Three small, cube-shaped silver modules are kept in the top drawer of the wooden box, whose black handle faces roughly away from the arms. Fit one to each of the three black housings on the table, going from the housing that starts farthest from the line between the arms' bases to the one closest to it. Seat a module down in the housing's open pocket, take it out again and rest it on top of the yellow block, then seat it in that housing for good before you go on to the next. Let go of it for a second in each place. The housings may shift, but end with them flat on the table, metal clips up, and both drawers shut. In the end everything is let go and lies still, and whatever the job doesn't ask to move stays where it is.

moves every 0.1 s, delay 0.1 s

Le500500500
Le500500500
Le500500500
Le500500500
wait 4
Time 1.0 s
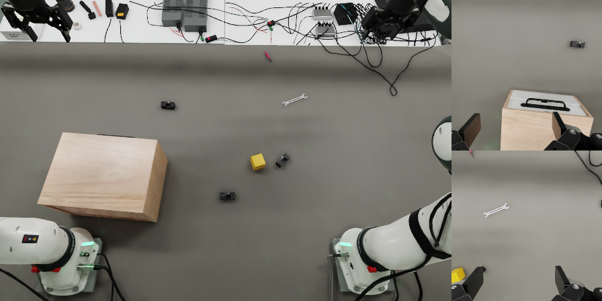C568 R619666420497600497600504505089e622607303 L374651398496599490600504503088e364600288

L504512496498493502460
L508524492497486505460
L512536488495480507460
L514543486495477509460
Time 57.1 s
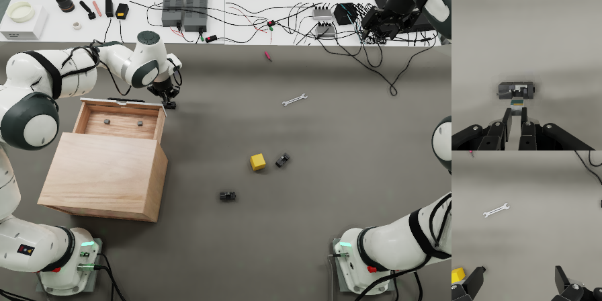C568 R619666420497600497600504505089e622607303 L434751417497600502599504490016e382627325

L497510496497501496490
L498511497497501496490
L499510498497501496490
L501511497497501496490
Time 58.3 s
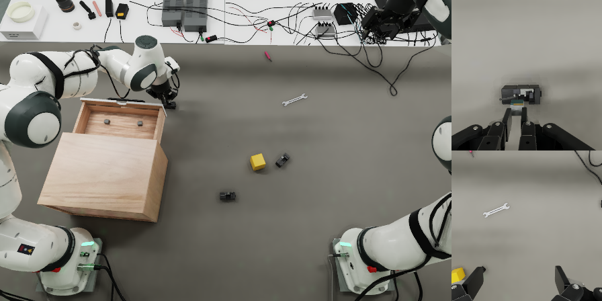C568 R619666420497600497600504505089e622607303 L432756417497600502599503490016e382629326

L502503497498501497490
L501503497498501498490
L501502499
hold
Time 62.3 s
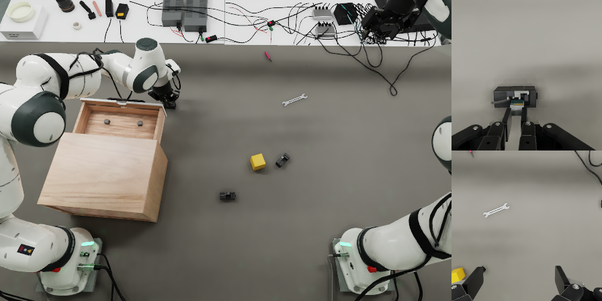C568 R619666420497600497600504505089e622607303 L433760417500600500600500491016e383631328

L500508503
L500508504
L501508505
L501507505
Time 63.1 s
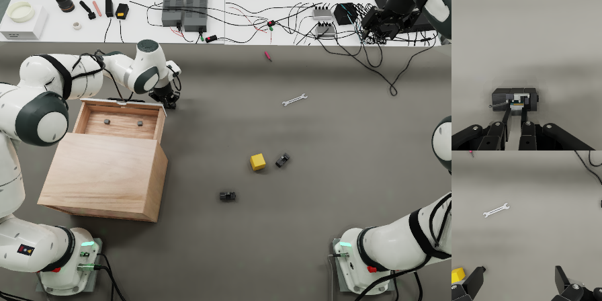C568 R619666420497600497600504505089e622607303 L433762417500600499600500491016e383633329

L500502503
L500503503
L500502502
L501502502
hold
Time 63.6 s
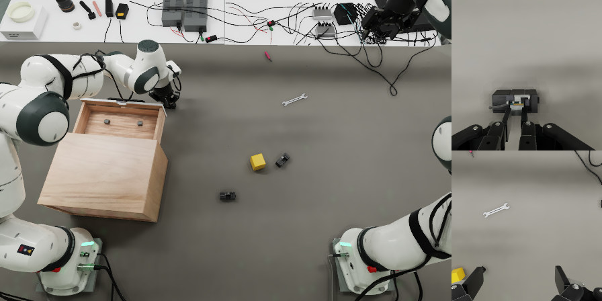C568 R619666420497600497600504505089e622607303 L433763418499600499600501491016e383633329

hold
hold
hold
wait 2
L500499499500499499514
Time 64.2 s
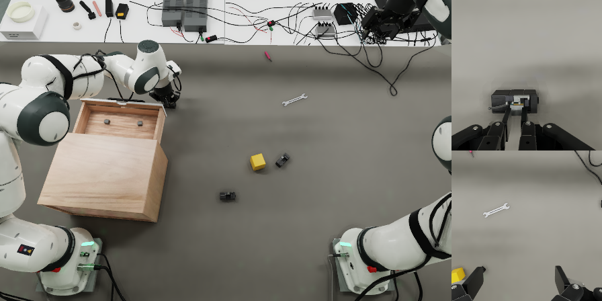C568 R619666420497600497600504505089e622607303 L433763418500600500600500490016e383634330

L500499499500499499514
L500499499500499500514
L499500498500499500508
L499500498
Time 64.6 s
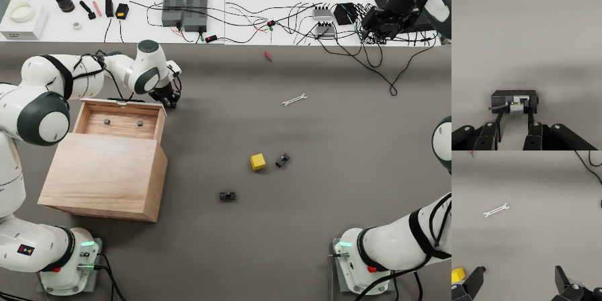C568 R619666420497600497600504505089e622607303 L434763418500600500600500491031e383634330

hold
hold
hold
hold
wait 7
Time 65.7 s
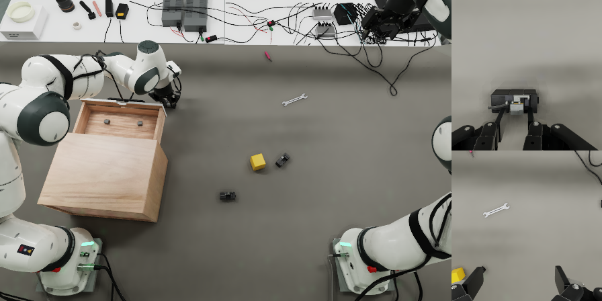C568 R619666420497600497600504505089e622607303 L433763418500600500600500491030e383634330

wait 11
L500497499
L500494498
L500489497
L499485495
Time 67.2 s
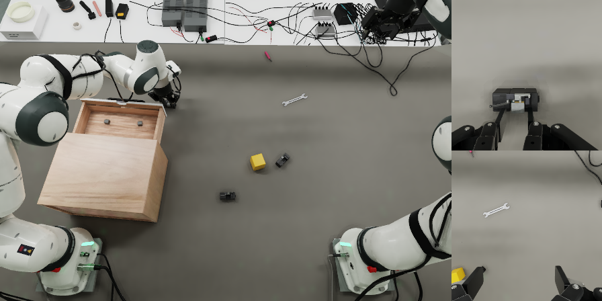C568 R619666420497600497600504505089e622607303 L433762418500600500600500492030e383633329

L499481495
L499477495
L499471494
L500466492
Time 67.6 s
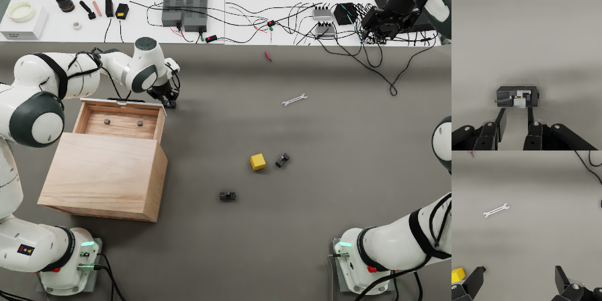C568 R619666420497600497600504505089e622607303 L433757418500600502600501491030e382630327

L499457489497498499500
L499449486497497499500
L498439483497495498500
L497432479497493498500
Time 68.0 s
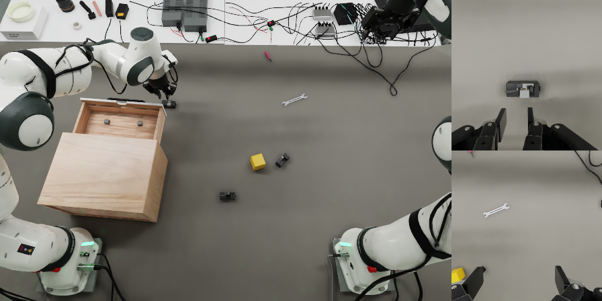C568 R619666420497600497600504505089e622607303 L431745417498600503600502493030e381624322

L495428471497492498500
L492428464497492497500
L490442457497493497500
L487457452497494497500
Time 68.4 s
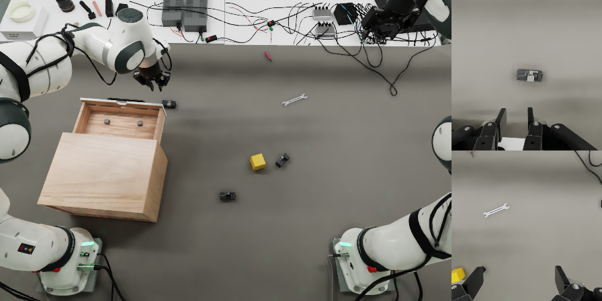C568 R619666420497600497600504505089e622607303 L428725413498600503600502500030e377614312

L485470450497494497500
L491484460496496497500
L490492459496496497500
L490496457497496497500
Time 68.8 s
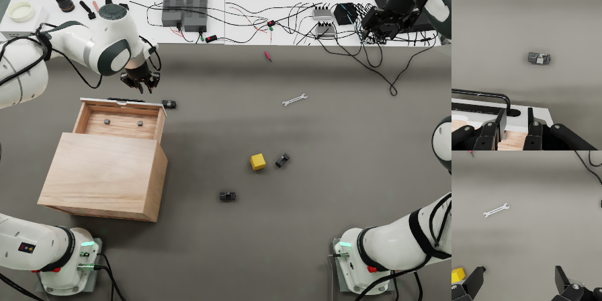C568 R619666420497600497600503505089e622607303 L422715401497600502600503505030e374605299

L490499455497495496500
L488503453498495496500
L488506454499495496500
L491506463500496496500
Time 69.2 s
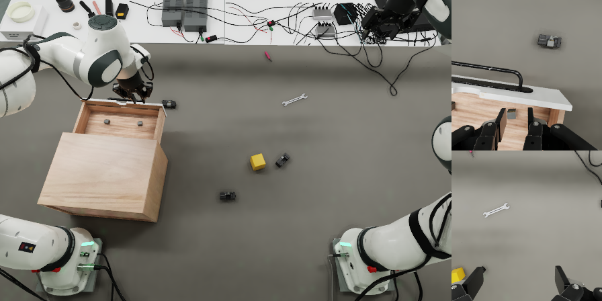C568 R619666420497600497600503505089e622607303 L417716390497600500600503508030e372602290

L494511470500496496500
L498514478500497496500
L501516483500498496500
L504517490499498496500
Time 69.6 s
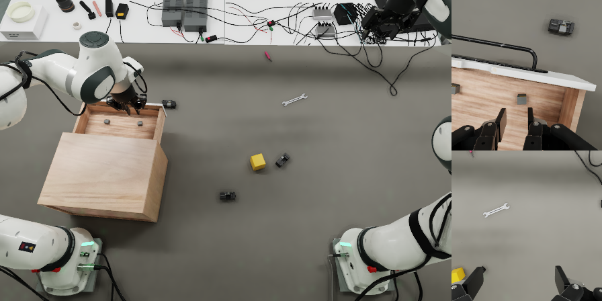C568 R619666420497600497600503505089e622607303 L413720381497600501599503511030e370599283

L506514495499499496500
L508511498499499496500
L509509501499499496500
L509507502499499496500
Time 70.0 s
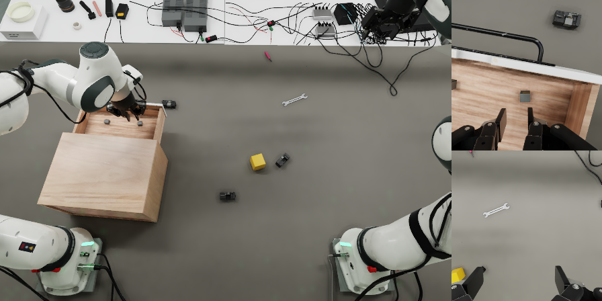C568 R619666420497600497600503505089e622607303 L411725378497600501599503512030e370599283

L510508504499499497500
L510509504499499497500
L510511505499499497500
L510510505499499497500
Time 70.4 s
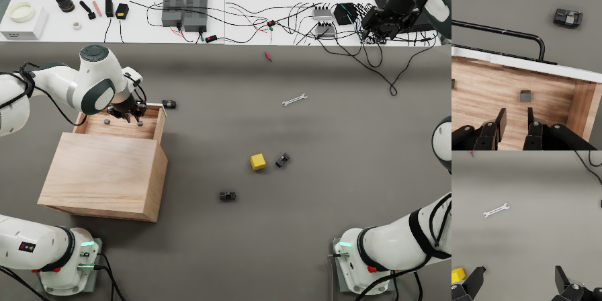C568 R619666420497600497600503505089e622607303 L411727377497600501599503512030e370599283

L510507505499499497500
L510504506499499497500
L510502506499500497500
L509502506
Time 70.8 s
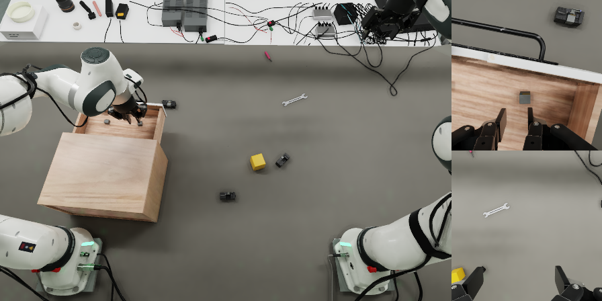C568 R619666420497600497600503505089e622607303 L411728377498600501599502512030e370600284

L509502505
L509502505
L508501505
L507500504
L505499503
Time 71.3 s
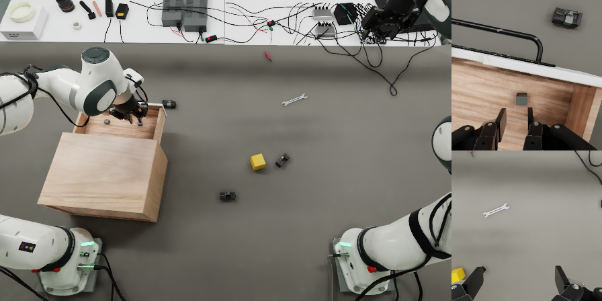C568 R619666420497600497600503505089e622607303 L413729378499600501599501514030e370600285

L503499501
hold
L500499498
L499499498
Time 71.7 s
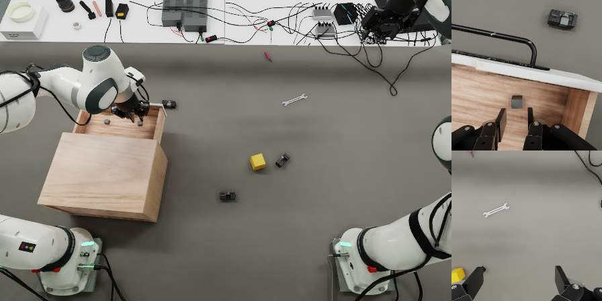C568 R619666420497600497600503505089e622607303 L414729379501600500599499513030e371600286

L499499498
L499499498
L499499498
L499499498
L499498499
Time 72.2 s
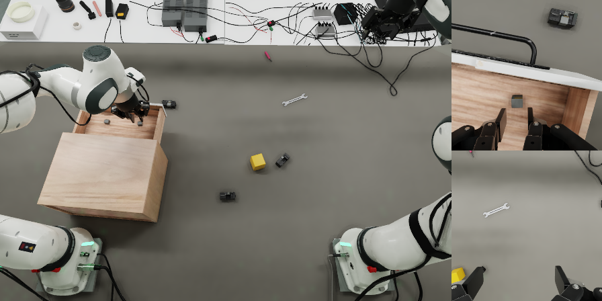C568 R619666420497600497600503505089e622607303 L414729379500600500599500512030e371600287

L499498499
L499498499
L499504499
L499509499
L499510499
L499514499
L499516500
L499517501501501500500
L499517501
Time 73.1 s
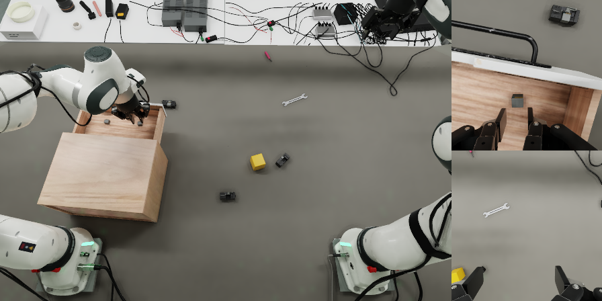C568 R619666420497600497600503505089e622607303 L414731378500600499599500512030e371601287

L498517502
L498514501
L498513501
L497512502
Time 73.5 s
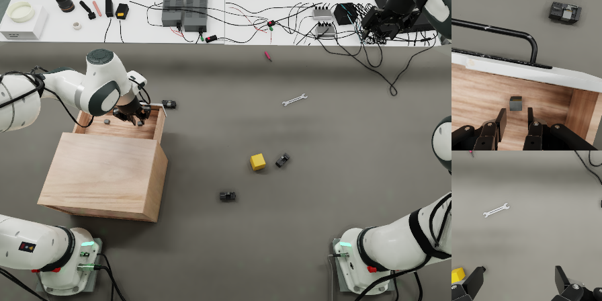C568 R619666420497600497600503505089e622607303 L414734378501600498599500512030e371601289

L497510502
L497509502
L497508502
L497507502
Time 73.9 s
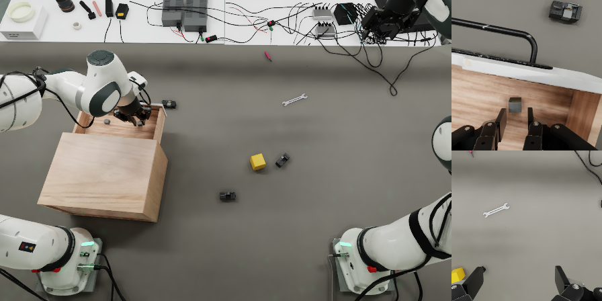C568 R619666420497600497600503505089e622607303 L414735378501600498599499512030e371601290

L496506501
L496505501
L496502501
L497500501
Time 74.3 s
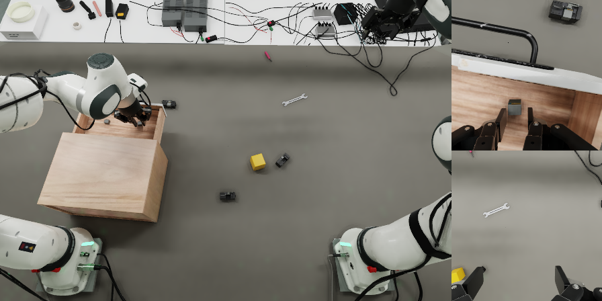C568 R619666420497600497600503505089e622607303 L414736378501600499599499512030e372602291

L498499501
hold
hold
hold
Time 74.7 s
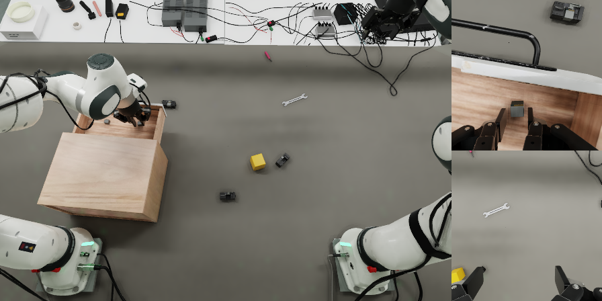C568 R619666420497600497600503505089e622607303 L413737379500600500599500511030e371602291

hold
L501499500500499500469
L501499500500499500469
L500499500500499500470
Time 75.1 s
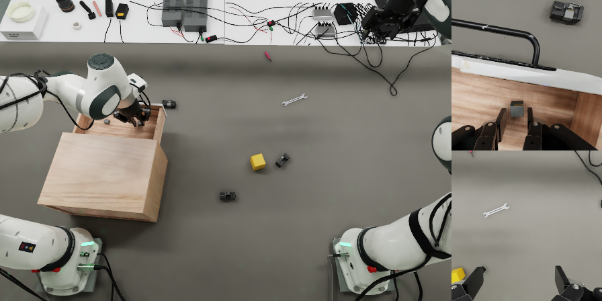C568 R619666420497600497600503505089e622607303 L413737379500600500599500511023e372602291

L500499500500499500483
L500499500500499500483
L500499500500500500483
hold
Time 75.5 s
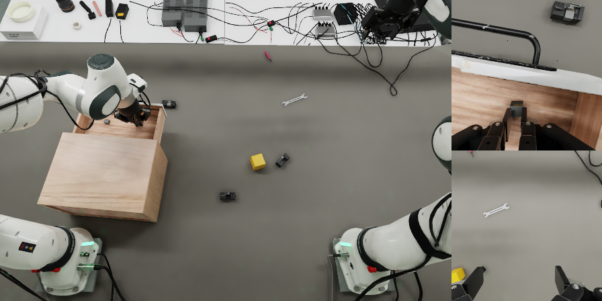C568 R619666420497600497600503505089e622607303 L413737379500600500599500511016e371602290

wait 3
L500495500
L500492499
L500485499
L499480498
L500471497
L500464496
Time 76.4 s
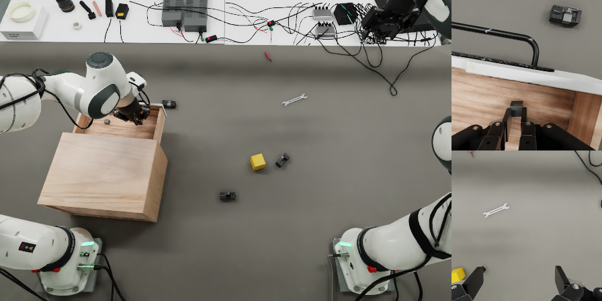C568 R619666420497600497600503505089e622607303 L413734379500600501599500511016e371601289

L505455494
L510449492
L526450485
L542454478498499498490
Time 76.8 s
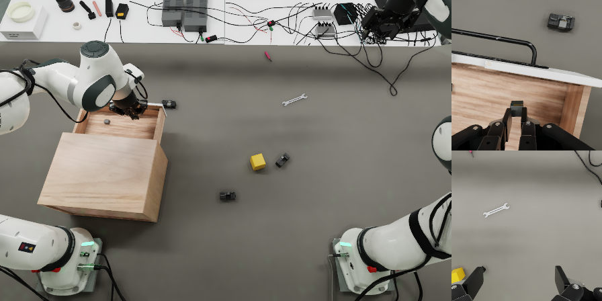C568 R619666420497600497600503505089e622607303 L414722379498600502599502510016e370599282

L552472474497499497490
L556488472497499497490
L554500473496499497490
L539505480496499497490
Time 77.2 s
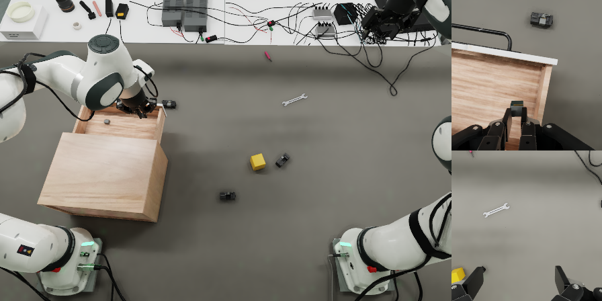C568 R619666420497600497600503505089e622607303 L426713373498600504599502510016e371598276

L538509482496499497490
L540513484496499497490
L547516482496499497490
L541515487496499497490
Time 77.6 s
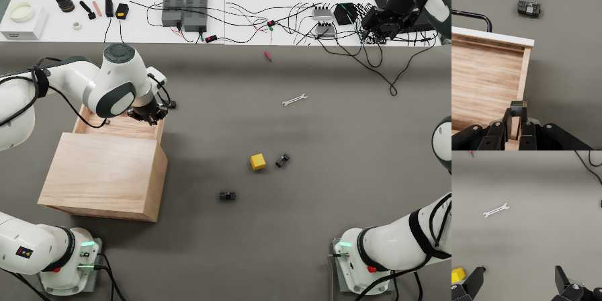C568 R619666420497600497600503505089e622607303 L437714366498600503599502510016e372598277

L542517487496499497490
L543519489497499498490
L546522487497499498490
L538518490
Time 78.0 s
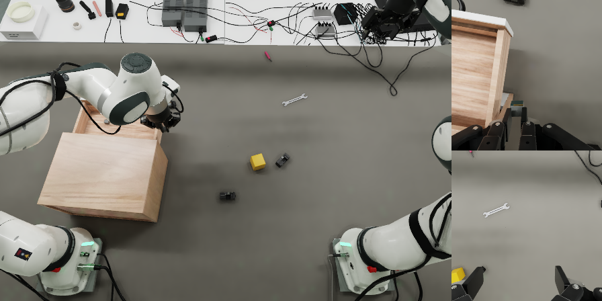C568 R619666420497600497600503505089e622607303 L447718361499600502599501511016e375599280

L539520490
L540520491
L544522490
L537518492
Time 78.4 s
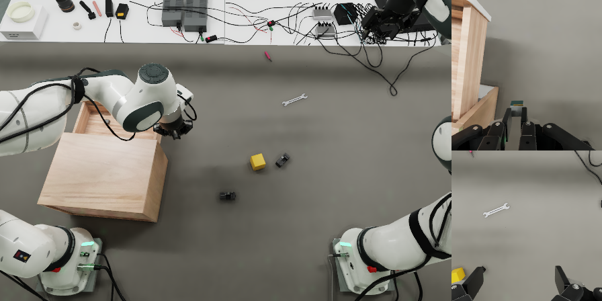C568 R619666420497600497600503505089e622607303 L456722358500600501599500511016e378601284

L538520491
L540521490
L544523488
L537519491
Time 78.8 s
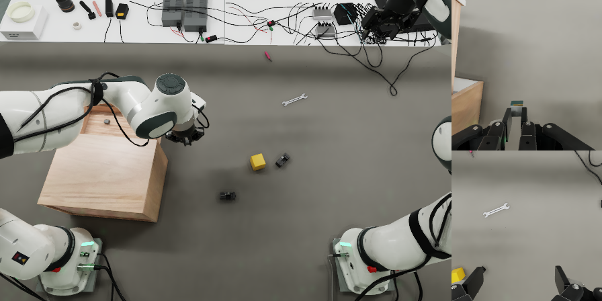C568 R619666420497600497600503505089e622607303 L465727354499600501599500511016e382603288

L539520490
L541521490
L545522488
L538519490
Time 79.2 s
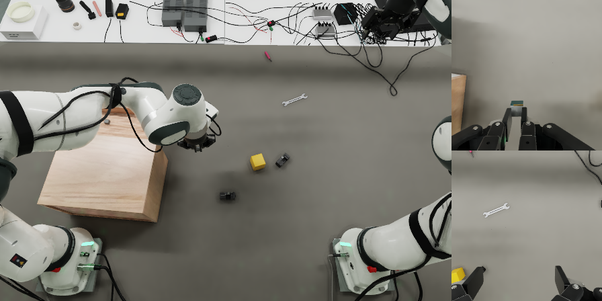C568 R619666420497600497600503505089e622607303 L475732349499600501599501511016e387606292

L540520489
L541521489
L545523488
L538519490
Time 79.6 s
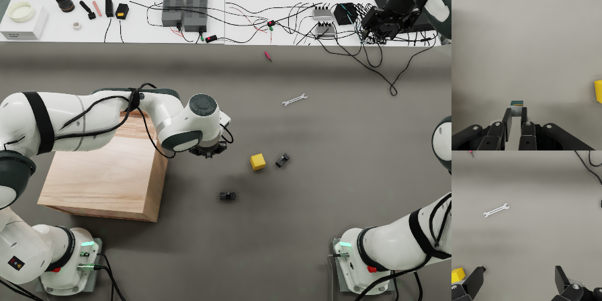C568 R619666420497600497600503505089e622607303 L484736345499600501599501511016e393610296

L540521489
L541522489
L545523489
L537519492
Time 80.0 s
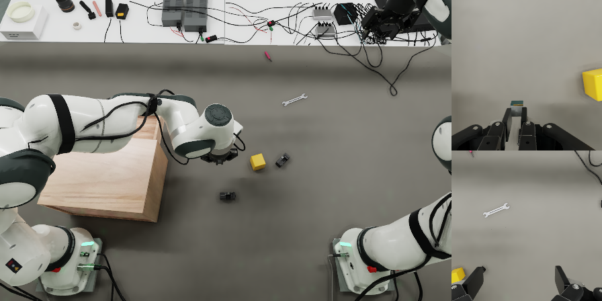C568 R619666420497600497600503505089e622607303 L496742340500600501599500511016e400615300

L538521491
L539522491
L539522490
L542525488
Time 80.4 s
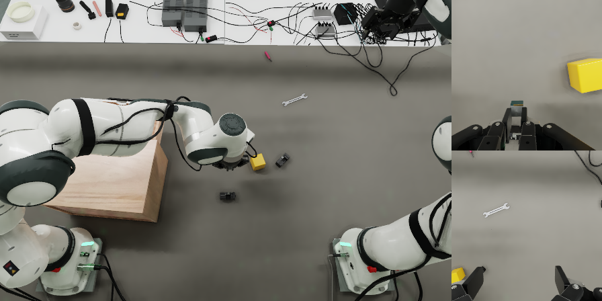C568 R619666420497600497600503505089e622607303 L504746336501600501599499511016e406620301

L544527487
L535523491
L533525492
L529525494
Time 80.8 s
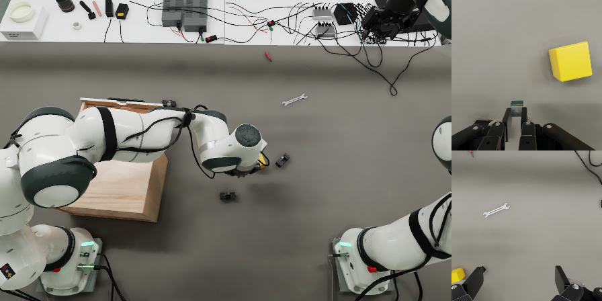C568 R619666420497600497600503505089e622607303 L516752331501600501599499511016e414628302

L523521497
L519522498
L515521500
L511519501
